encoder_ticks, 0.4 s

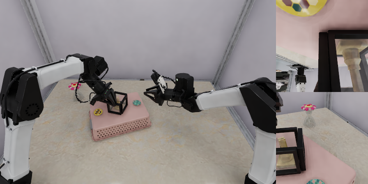R joints 33 109 64 31 -31 -9, 407 -41 175, 43 88 -22, 90 -43 1, 25. L joints -27 120 109 -70 36 -105, 348 117 148, -15 -58 -80, 97 -24 0, 10. Camera -170 11 650, 77 -1 -64, 0 -100 2
2422,3292,2775,2402,1697,1947,25,1745,3418,3290,1254,2454,849,10

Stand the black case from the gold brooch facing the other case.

2422,3292,2775,2402,1697,1947,26,1746,3425,3299,1245,2456,852,23
